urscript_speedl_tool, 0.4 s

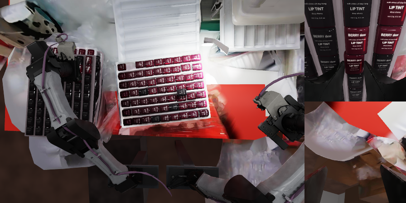R 393 658 -67, -1 100 -1, 69 2 73, 87. L -389 815 142, 2 97 23, 100 -1 -5, 30. Camera 939, -6 100 4, 100 6 0

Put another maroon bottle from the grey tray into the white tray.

speedl(in_tool([0.000, 0.000, 0.000, 0.00, 0.00, 0.00]), a=5) # right
rq_move(0) # right
speedl(in_tool([0.014, 0.001, -0.058, 0.05, 0.09, 0.01]), a=5) # left
rq_move(184) # left
